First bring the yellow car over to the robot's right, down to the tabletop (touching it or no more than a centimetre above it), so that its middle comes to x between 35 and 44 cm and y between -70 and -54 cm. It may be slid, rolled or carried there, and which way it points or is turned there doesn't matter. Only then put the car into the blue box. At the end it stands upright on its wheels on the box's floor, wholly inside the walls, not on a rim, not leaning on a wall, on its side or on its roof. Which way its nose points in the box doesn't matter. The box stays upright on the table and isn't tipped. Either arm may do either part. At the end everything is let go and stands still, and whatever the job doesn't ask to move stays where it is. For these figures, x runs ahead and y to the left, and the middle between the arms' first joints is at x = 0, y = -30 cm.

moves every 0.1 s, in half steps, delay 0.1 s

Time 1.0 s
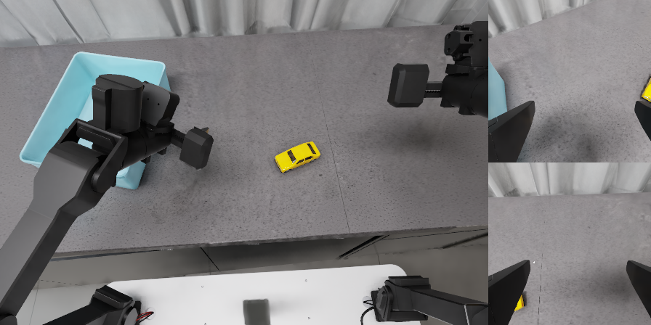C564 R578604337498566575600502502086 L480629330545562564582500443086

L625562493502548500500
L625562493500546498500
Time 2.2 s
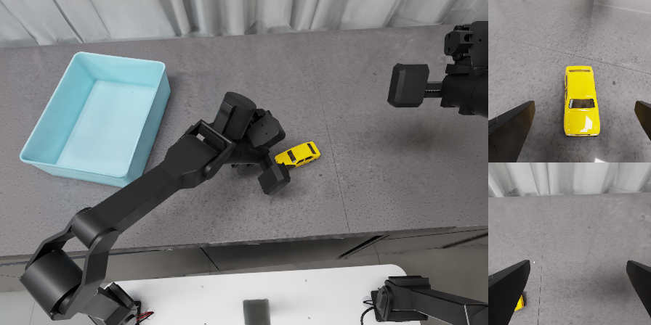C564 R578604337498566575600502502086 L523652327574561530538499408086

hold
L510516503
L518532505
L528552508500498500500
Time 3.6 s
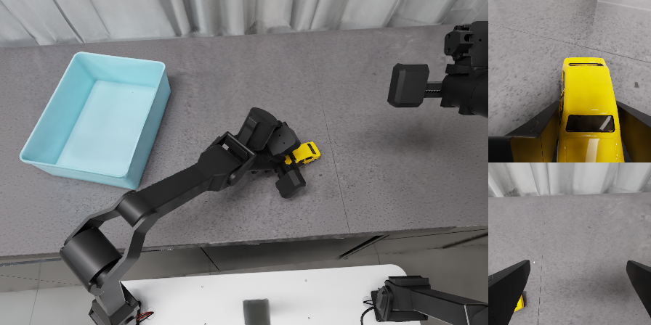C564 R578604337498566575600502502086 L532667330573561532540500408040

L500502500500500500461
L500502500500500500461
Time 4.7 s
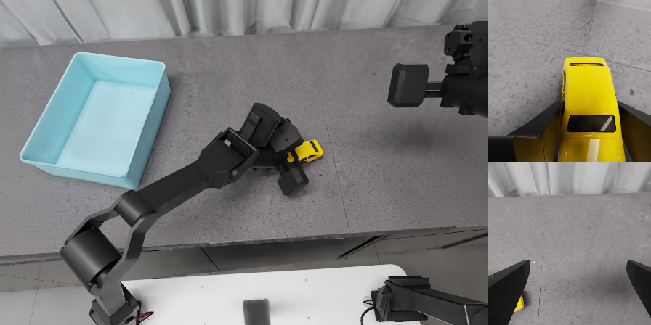C564 R578604337498566575600502502086 L536661331573561532541499409040

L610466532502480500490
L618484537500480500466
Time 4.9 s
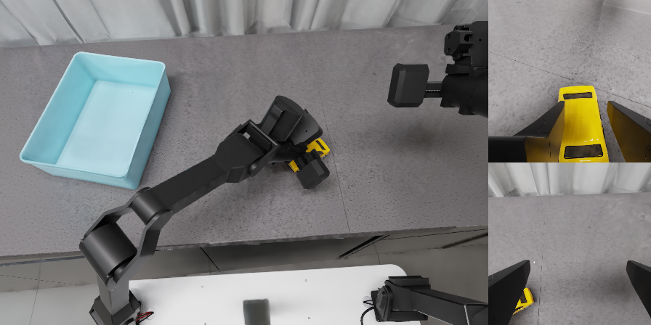C564 R578604337498566575600502502086 L548657334570561537546500411012

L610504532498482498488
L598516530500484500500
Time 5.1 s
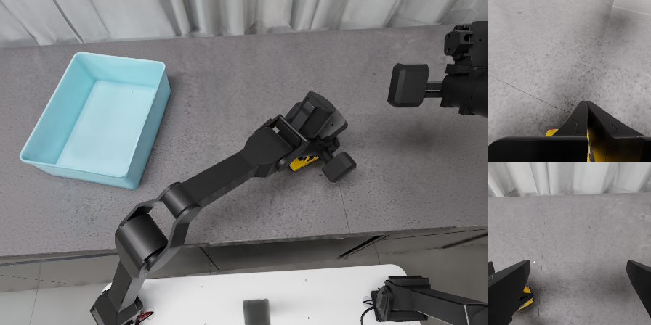C564 R578604337498566575600502502086 L559658337567561541553500415000

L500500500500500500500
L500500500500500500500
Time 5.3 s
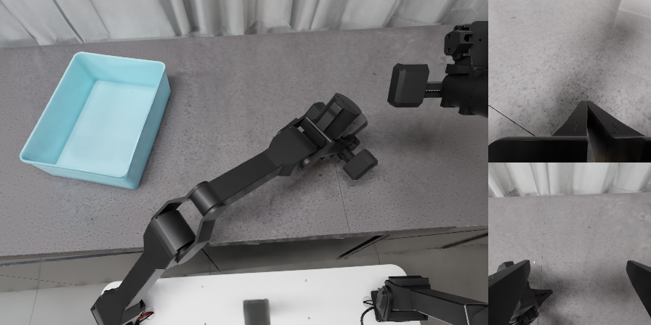C564 R578604337498566575600502502086 L563660338566562543555500416000

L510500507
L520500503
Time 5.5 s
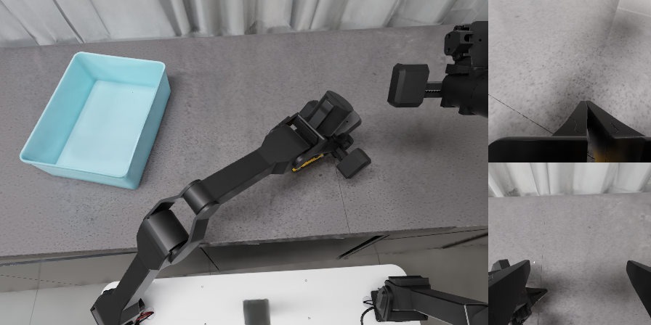C564 R578604337498566575600502502086 L564660339566561544555500417000

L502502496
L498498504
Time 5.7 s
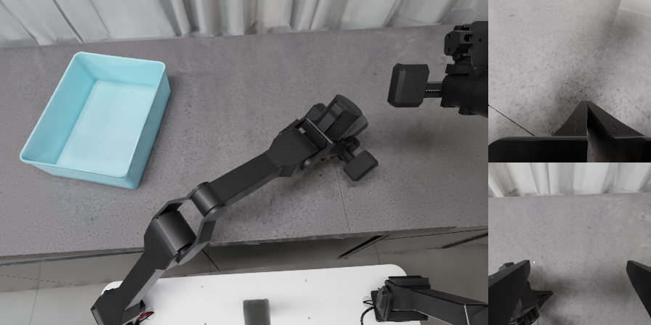C564 R578604337498566575600502502086 L564660339566562543555500416000

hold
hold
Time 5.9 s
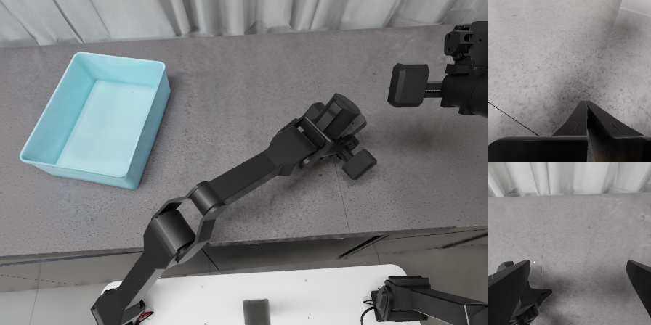C564 R578604337498566575600502502086 L564660339566561543555500416000

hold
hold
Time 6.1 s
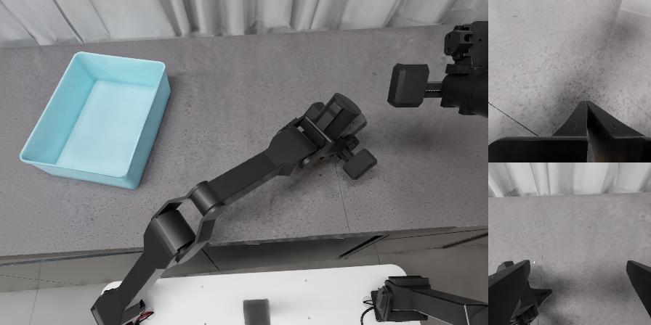C564 R578604337498566575600502502086 L564660339566561543555500416000

L482494501500502500540
L464488504500504500540
L436484492500506500540
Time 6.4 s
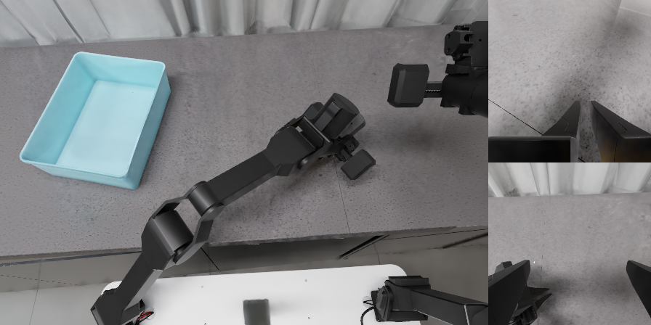C564 R578604337498566575600502502086 L561659339566562542554500416031

L419482481500508500540
L406486468500508500538
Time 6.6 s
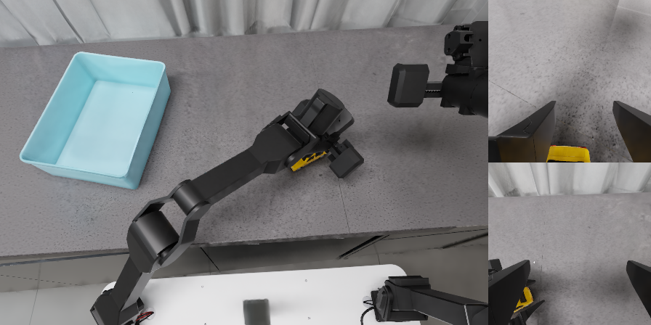C564 R578604337498566575600502502086 L553657338567562541552500414061

L400484458500506498525
L410488457500504500500
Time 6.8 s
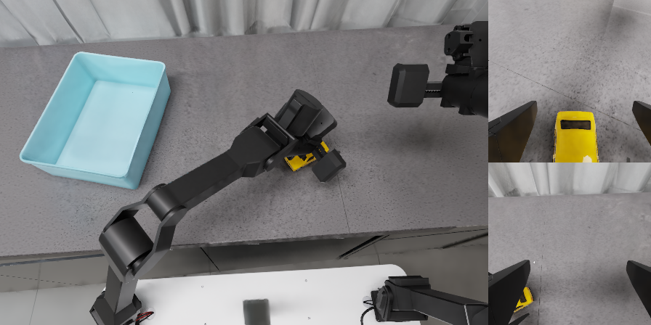C564 R578604337498566575600502502086 L543655334569561539550499413087

L422490461500504500500
L444494471
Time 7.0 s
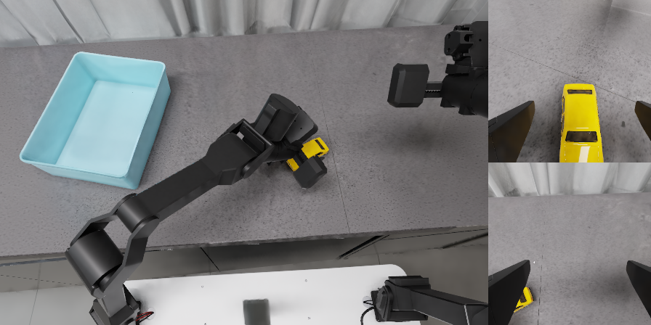C564 R578604337498566575600502502086 L535653330569561538549499413087

L459496478
L481498489
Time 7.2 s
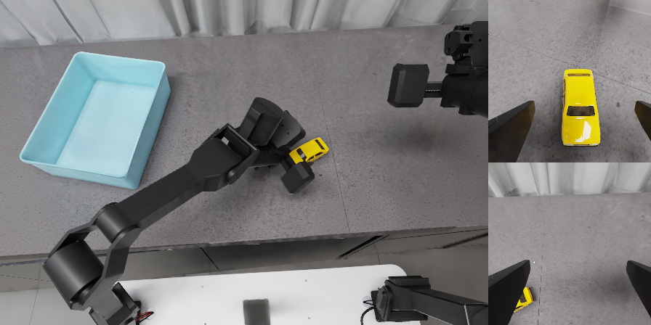C564 R578604337498566575600502502086 L530653328569561538549499413087

L494498496
hold
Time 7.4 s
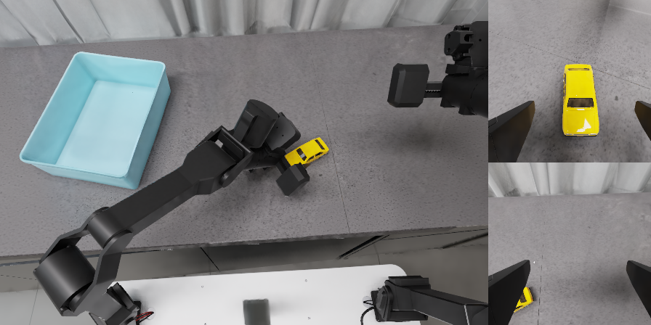C564 R578604337498566575600502502086 L529653327570561538549499413087

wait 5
L508516504
L516530507
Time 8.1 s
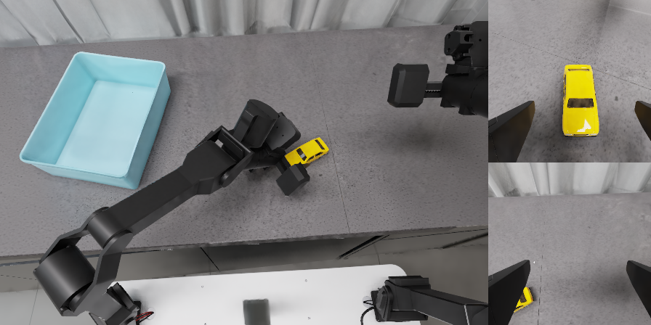C564 R578604337498566575600502502086 L530653327570561538548499412087

L525548511
L533556514500496500500
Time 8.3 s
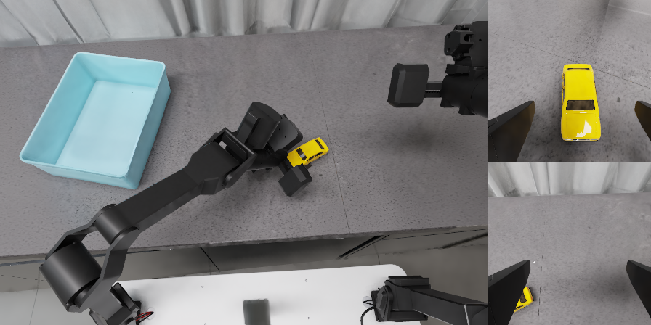C564 R578604337498566575600502502086 L532657328570561537548499412087

L531550516
L525542513
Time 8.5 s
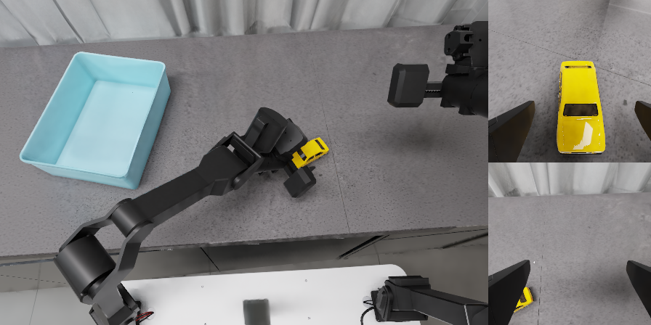C564 R578604337498566575600502502086 L536663330569561539549499413087

L517528511
L514520509
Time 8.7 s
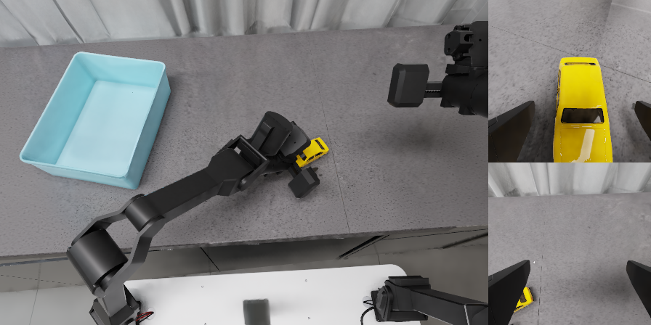C564 R578604337498566575600502502086 L537666331569561539549499413087

L506510504500500500460
L502502502500500500460
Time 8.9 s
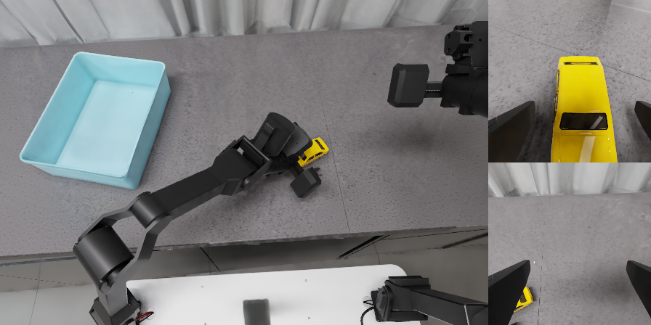C564 R578604337498566575600502502086 L538667331569561539549499413071

L500498500500500500460
L500500500500500500460
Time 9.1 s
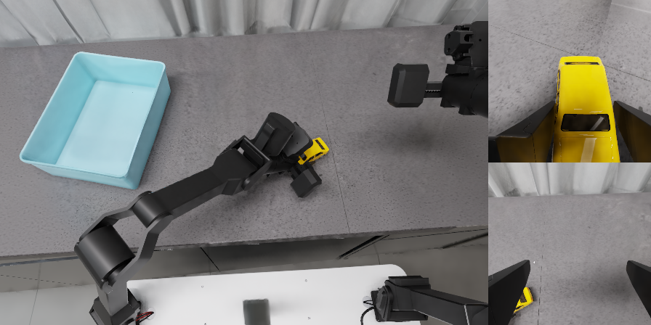C564 R578604337498566575600502502086 L538667332569561539550499413042

L500502498500500500460
L500498500500500500461
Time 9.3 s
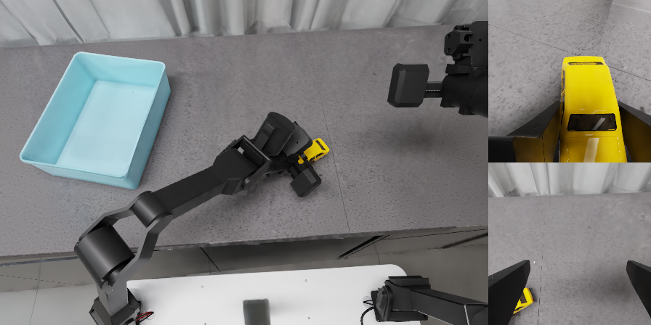C564 R578604337498566575600502502086 L538667332569561539550499413040

L500502500500500502461
L500500500500500500461
